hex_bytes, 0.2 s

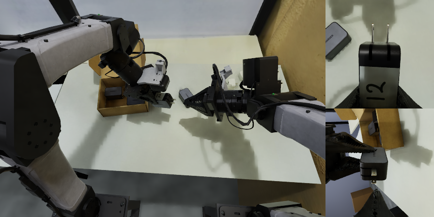R 52 426 248, -86 43 28, 40 90 -16, 0. L -43 454 281, 54 81 -22, -34 -2 -94, 29. Camera 567, -4 88 47, 100 5 0

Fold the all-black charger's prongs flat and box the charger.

7FC8017FF800800800FFF8038048038097F17F4D05
